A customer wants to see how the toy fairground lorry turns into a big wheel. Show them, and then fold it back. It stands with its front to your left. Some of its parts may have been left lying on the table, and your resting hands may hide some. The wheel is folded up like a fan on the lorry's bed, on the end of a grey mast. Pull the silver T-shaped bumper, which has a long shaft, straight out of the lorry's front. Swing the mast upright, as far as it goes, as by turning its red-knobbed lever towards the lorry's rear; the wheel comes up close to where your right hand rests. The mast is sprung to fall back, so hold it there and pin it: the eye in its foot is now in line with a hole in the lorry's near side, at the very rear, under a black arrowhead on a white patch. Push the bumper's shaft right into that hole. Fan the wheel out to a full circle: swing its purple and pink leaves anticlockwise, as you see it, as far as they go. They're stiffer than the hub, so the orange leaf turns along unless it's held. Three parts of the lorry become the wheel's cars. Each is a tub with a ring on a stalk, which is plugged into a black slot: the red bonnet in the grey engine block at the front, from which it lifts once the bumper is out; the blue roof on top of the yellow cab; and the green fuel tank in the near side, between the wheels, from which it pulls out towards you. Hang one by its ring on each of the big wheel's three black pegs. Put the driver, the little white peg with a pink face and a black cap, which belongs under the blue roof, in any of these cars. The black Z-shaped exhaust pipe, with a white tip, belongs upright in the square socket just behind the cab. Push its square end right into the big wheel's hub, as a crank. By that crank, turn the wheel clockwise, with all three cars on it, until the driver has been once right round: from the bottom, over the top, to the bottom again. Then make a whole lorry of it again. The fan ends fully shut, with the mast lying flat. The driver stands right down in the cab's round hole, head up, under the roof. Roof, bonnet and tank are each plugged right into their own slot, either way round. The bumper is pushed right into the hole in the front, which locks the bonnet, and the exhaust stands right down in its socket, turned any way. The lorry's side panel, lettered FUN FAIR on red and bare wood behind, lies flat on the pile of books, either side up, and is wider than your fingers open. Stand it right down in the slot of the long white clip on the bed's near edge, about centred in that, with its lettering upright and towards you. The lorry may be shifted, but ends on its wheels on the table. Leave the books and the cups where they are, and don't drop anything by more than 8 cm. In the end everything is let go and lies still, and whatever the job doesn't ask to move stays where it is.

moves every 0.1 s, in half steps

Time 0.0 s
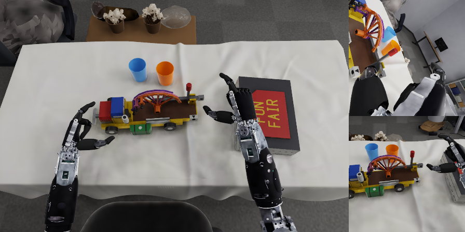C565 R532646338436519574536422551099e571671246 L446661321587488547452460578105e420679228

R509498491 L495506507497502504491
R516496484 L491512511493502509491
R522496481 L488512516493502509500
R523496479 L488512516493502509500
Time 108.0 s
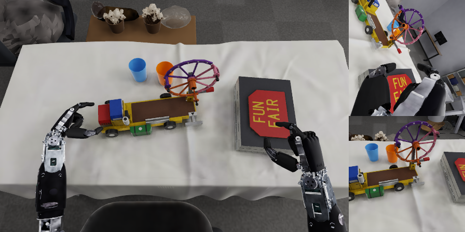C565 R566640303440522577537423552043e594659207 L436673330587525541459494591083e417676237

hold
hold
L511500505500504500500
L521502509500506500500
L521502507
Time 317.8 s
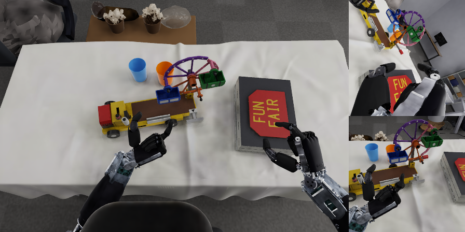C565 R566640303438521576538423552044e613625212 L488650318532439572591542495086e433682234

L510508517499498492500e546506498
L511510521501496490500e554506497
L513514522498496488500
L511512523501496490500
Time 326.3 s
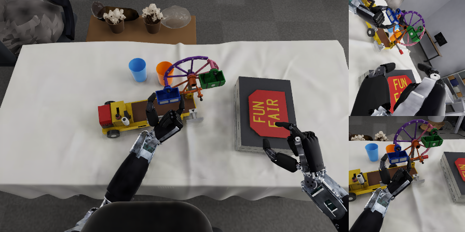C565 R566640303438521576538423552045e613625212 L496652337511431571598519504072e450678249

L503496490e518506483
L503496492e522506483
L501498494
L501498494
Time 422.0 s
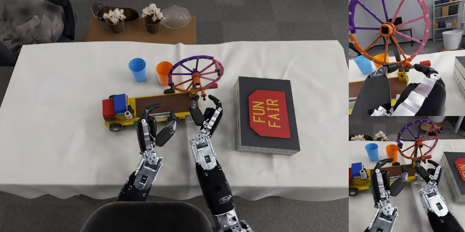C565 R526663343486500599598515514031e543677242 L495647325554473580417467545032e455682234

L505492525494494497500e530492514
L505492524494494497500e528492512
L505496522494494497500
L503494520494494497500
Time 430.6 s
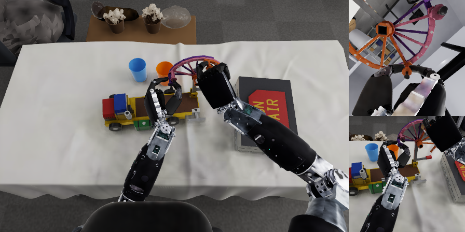C565 R524627348488500599426433491008e590636269 L499643346541485590410475537014e463673252

R471496496507498461496
R469498496505498459496
R469500496505500459496
R469502496505500461496
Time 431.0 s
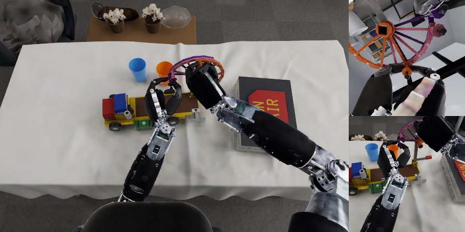C565 R518626348488499599410457489008e589630273 L499643346541485590410475537014e463673252

R469506496505498461496
R471506496505498461496
R481506496503500475496
R484508498501500480496
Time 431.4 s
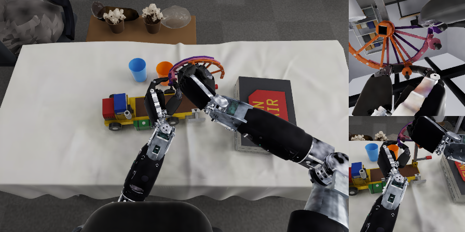C565 R514626347488499599403478488008e587625276 L499643346541485590410475537014e463673252

R480510499502498473496
R479510497502498473496
R482510498503500477496
R484510498503500477496
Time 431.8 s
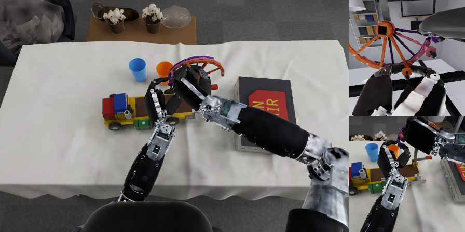C565 R511628347487499599401496487008e584623278 L499643346541485590410475537014e463673252

R484512498501500478496
R486510498502500482496
R488510498502500484496
R488510498502498484496
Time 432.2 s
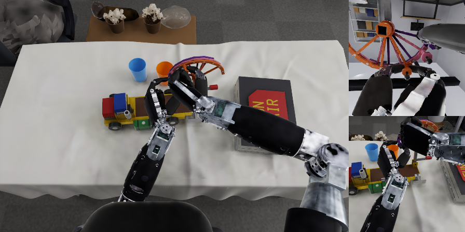C565 R509629346488499599401508488008e583621279 L499643346541485590410475537014e463673252

R490510499502498484496
R490510499500500484496
R490510499500500486496
R492510499500500488496
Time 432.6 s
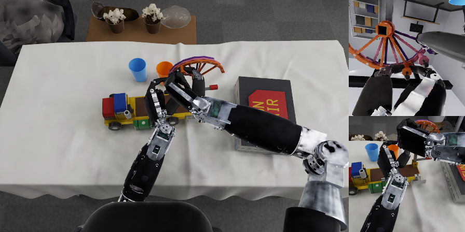C565 R507630346487499599402518488008e581619280 L499643346541485590410475537014e463673252

R492510499502500488496
R492512499502500486496
R490512499502500484496
R490512499500498484496 L500496500502500500495
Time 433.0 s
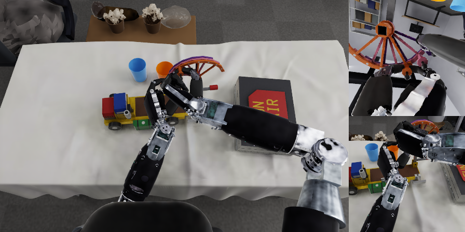C565 R506631346488499599404527488008e579618281 L498644346541486590410475537013e463673252

R492512499500498486496 L502494498
R492514497502500484496 L502492498
R494512497500500488496 L502490498
R496510499499498494496 L502488498
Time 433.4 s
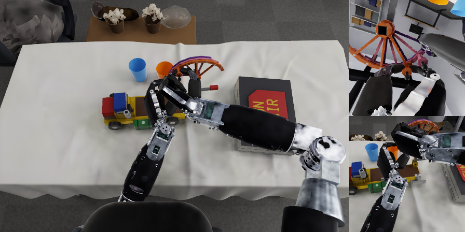C565 R505631346488499599406533489008e578618282 L498645346541487590410475537012e463673252

R496510499 L502488498
R496510499 L502490498
R498510498 L502490498
R498510498 L502488498
R498510498 L502490498
R498510498 L502490498
R498510498 L502490498
R498510498 L504490497
R498510500 L504490497
R498510500 L502490498
R498512498 L502492498
R498512498 L504492497
R498512498 L504492497
R498512498 L504492497
R498512498497500510496 L504492497
R496512501495500525496 L502492500
R496512501494500531496 L504494499
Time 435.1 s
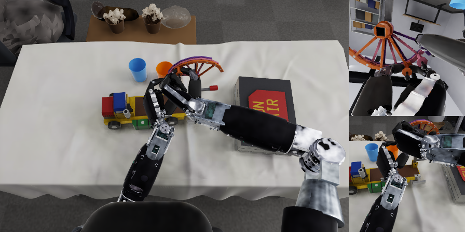C565 R505631346488497599403521489008e579620281 L498643346540485590410475536011e463673252

R494514499494498531496 L506498497
R494514499494498533496 L506502497
R494514499494498533496 L508504497
R494514499492498531496 L508506499
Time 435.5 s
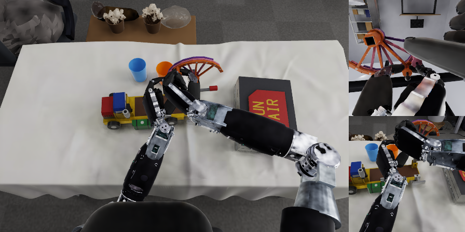C565 R504631346488496599401496488008e579625280 L498642346540484590410475535011e463673253

R494512499492500531496 L506508499
R494512501494500533496 L506510499
R492512501494498533496 L506510499
R494512499494498517496 L506512499
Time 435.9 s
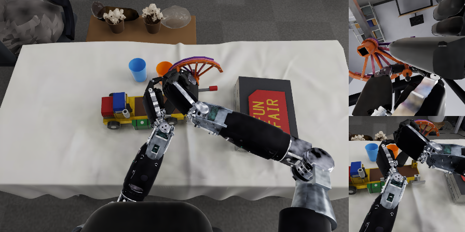C565 R504631346488496599404473488008e579630279 L498642346540483590410475535011e463673253

R496512499 L506512499
R496510499 L506512499
R496510499 L506512499
R496512499 L506512499
R496512499 L506512499
R496510499 L506512499
R496510499 L506512499
R496510499 L506512499
R496510499 L506512499
R496512499 L506512499
R496512499 L506512499
R496510499 L506512499
R496510499498500498525 L506512499496502501523
R496510499498500498525 L506512499496502501523
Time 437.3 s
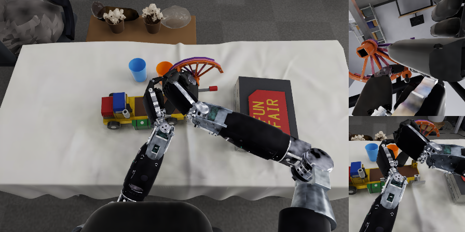C565 R504631346488497599405472488014e579631279 L499640346541482589410474536016e463673253

R494510499498498498513 L506512499496502501511
R498508502498500498505 L495528507490498501500
R502506502 L495524505492498501500
R502504502 L496514503
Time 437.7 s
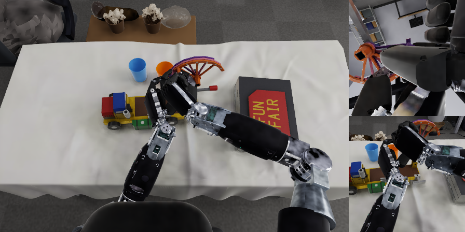C565 R503632346488498599405473487021e579631279 L499642346542483589411475537021e464673252

L498508502
R501500496 L496506497
R501500492 L495504493
R500500488 L495502491
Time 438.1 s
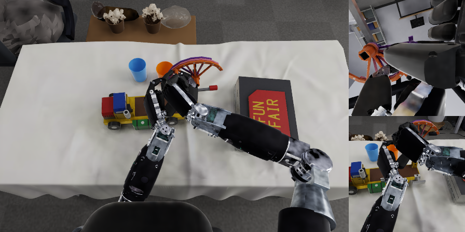C565 R504633345489498599404473489021e579632279 L498643345541484590410475537021e463673251

R500496488 L495502491
R500496488 L495502491
R498496488 L495502491
R497498490 L495500495e511502488
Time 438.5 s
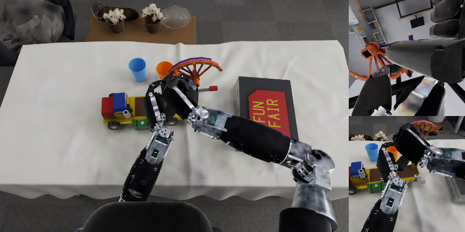C565 R504633343489498599404473489021e580632278 L498643343542484589411475538021e463674250

R499498492 L495500495e511502488
R501498490 L493502493
R500498488 L493502491
R500498488 L491502491
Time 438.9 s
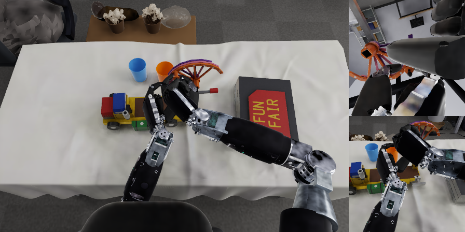C565 R504633342488498599405473488022e581632278 L498643341542484589411475538022e464675248

R500498488 L491502493
R500500488 L491502493
R501500490 L489502493
R499500492 L490502497
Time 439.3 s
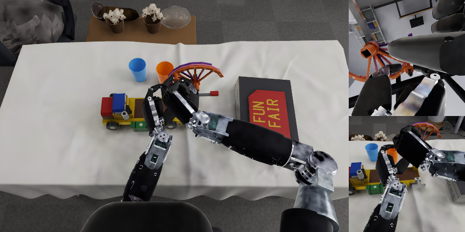C565 R504633340488498599405473488023e581632277 L497643340543484589411475538022e464676246

R499502496 L492502501
L492502501
L492502501
L492502501
L492502501
L492502501
L492500501
L492500501
L492500501
L492500501
L492500501
L492500501
R500502486500500500510 L492500501
R500502474500500500510 L492500501
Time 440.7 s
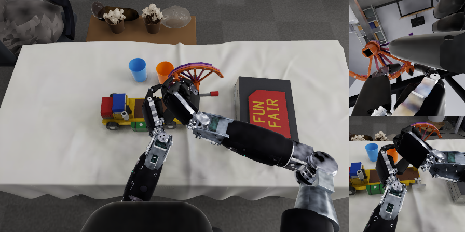C565 R504633339489498599404473489028e582632277 L497643340543484589411475538022e463676246

R497502478500496500506 L492502503
R499498478 L492500503
R500496472 L494500501
R500498468
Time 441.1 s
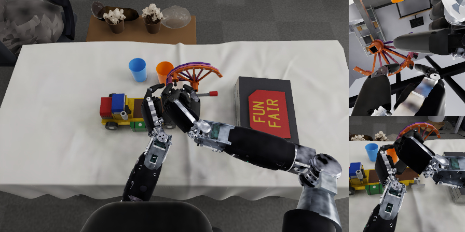C565 R504633334488498599405473488030e584632276 L497644340542484589411475537022e463676246

R499498476
R503508479499500504505
R508516481495500509505
R508520483495500511500
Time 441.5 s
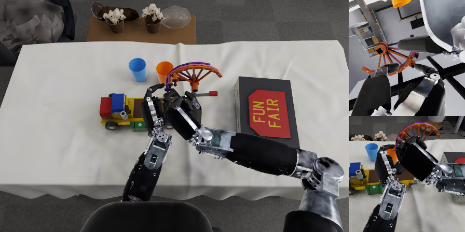C565 R506636330489500599406469489031e586634274 L496644340542484589411475537022e463676246

R508518483495500511500
R509520481495500511500
R510518483495500509500
R510516485495498511505
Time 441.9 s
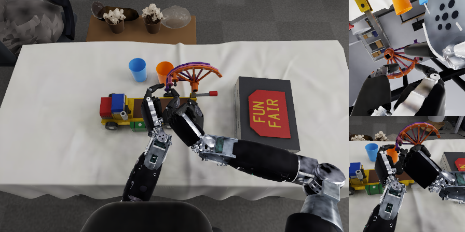C565 R508640327489503599408462491032e588637271 L496644340542484590411475537022e463676246

R512514482494498513505
R516516482494500513500
R516514482494500515500
R516514484494498515500
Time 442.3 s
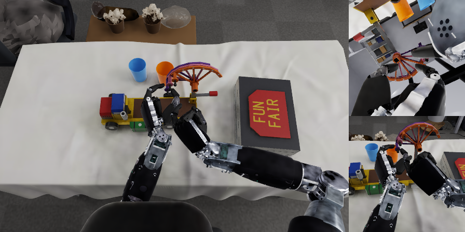C565 R511644323489507599412453493033e591640267 L496644340542484590411475537022e463676246

R509506489497498510500
R513502490498500512505
R516502486496498517505
R520508483494498517500
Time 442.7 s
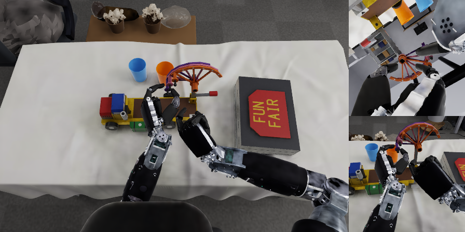C565 R514647321487510599417445495035e594641263 L496644340542484590411475537022e463676246

R522508483492498519500
R513502490496500513500
R515500492498500512505
R518498487496498519505
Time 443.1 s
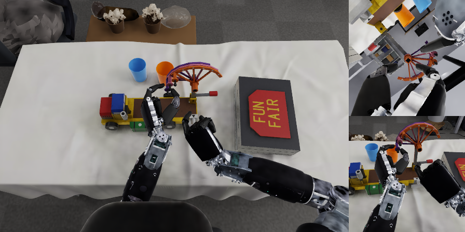C565 R517648319485512598424436497036e597642258 L496644340542484590411475537022e463676246

R524502487492498519500
R521500489494498517500
R523496489496498519500
R525496489495496521500
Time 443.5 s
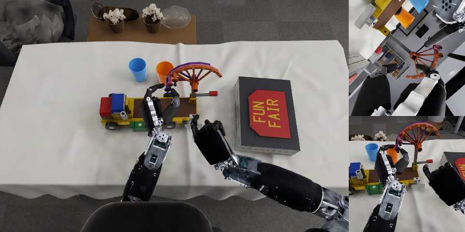C565 R522649316482516597433426499036e600643252 L496644340542484590411475537022e463676246

R529496488493496521500
R523494491496498515500
R521494491496500515506
R523492491495498521506e509512462
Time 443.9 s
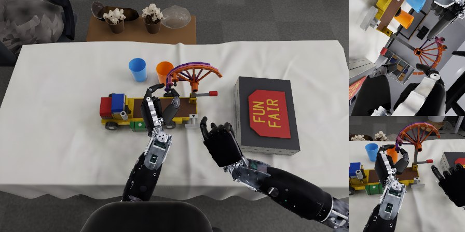C565 R527649314478518596443418502038e603643246 L496644340542484590411475537022e463676246

R527492490495496523500e510512456
R521494491496498517500
R521492491496498515500
R523488491494496519500
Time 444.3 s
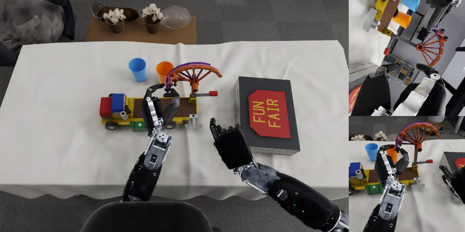C565 R532649313473519594455411505039e605644239 L496643340542484590411475537022e463676246

R527488492493496521500
R521490493496498515500
R521490493496498515505
R523488493494496519505
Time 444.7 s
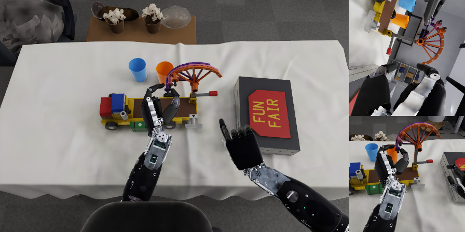C565 R537648311468521593466406509040e607643234 L496643340542484590411475537022e463676246

R527486492493496521500
R521488493496496515500
R522488495496498515505
R524486495494496519505
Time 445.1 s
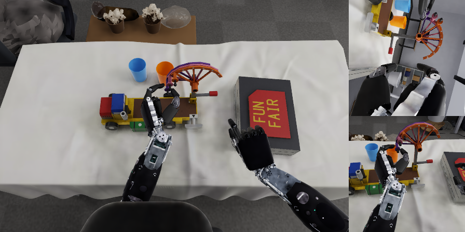C565 R541646310463521590478403514042e608642228 L496643340542484590411475537022e463676246

R525486493492496519500
R520488495496498515500
R520488495496496515500
R523486493492496519500
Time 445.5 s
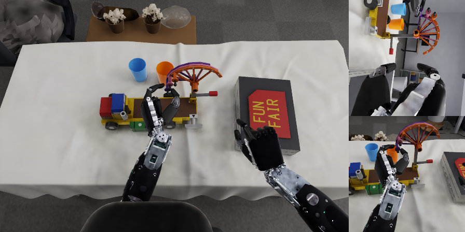C565 R546645309458522588490402520042e609641224 L496643340542484590411475537023e463676246

R527486494492498519500
R520488495496498515500
R520488495494496515500
R523486493492496517500
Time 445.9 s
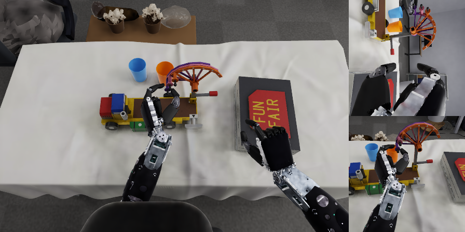C565 R551643308453522585502403526042e609640220 L496643340542484590411475537023e463676246

R527486494492498519500
R520490495494498513500
R520490495494498513500
R523488493490496517500
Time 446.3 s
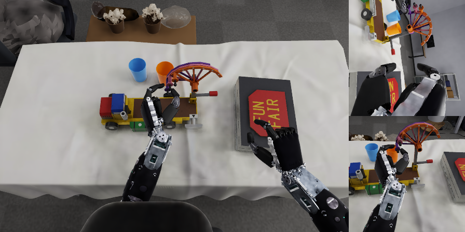C565 R555641307448521583514406533042e609639216 L496643340542484590411475537023e463676246

R527488492491496519500
R518490496496498513500
R518492496492500513500
R523492493486498518500
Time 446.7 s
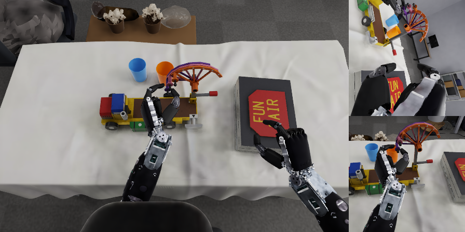C565 R560640305444521580524412541042e610638213 L496643340542484590411475537023e463676246

R525492493488498518500
R525494491487500520500
R527498488483500521500
R521498491486500516500
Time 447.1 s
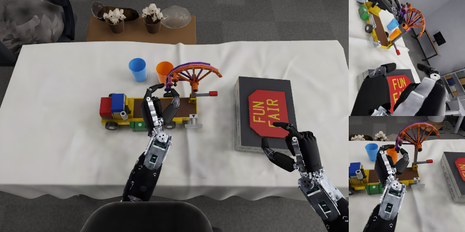C565 R565640303440522577537422551042e609636209 L496643340542484590411475537023e463676246

R509496495495500507500
R502494498
R498494500 L503500492500500500513
R498494500 L508500483500500500513
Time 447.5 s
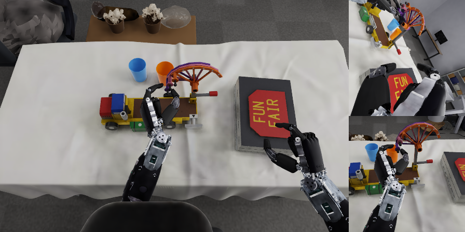C565 R566641303440523577538424552042e609635208 L496643339541484590410475536029e463676245

R498494500 L509500475501502506510
R498494500 L508500469503502510506
R498494500 L504502469503502510505
L502502471507502521510
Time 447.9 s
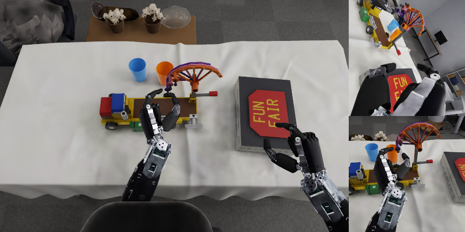C565 R566640303440522577538423552042e609635208 L496643333542485590412467535035e460678242

L500500472512502533509
L500502474513502537512
L502502473513504537510
L503500475513504537511
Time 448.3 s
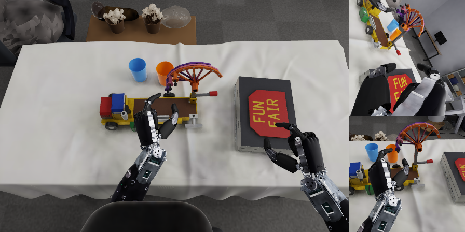C565 R566640303440522577538423552042e610635208 L495643328546487588425442531045e451680242

L503500475511502537509
L505500477511502537511
L505498479513502539509
L508498483513502539512
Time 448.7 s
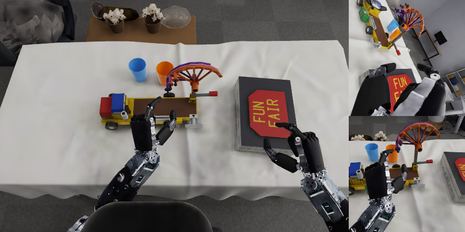C565 R566640303440522577538423552042e610635208 L495643324548492587444421524055e440680244

L508496485513504537510
L511496488513504537513
L511496490513502537510
L513494492511502539512
